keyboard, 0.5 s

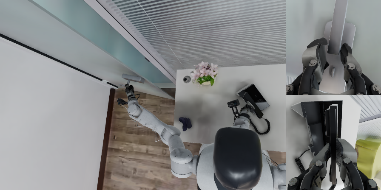R 116 1442 221, 32 57 76, 77 -62 14, 9. L -732 1343 413, -40 26 88, -11 -97 24, 23. Camera 1591, -40 89 22, 91 41 0

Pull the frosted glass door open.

R> x9 L> a17 r1 s37 e3 x23
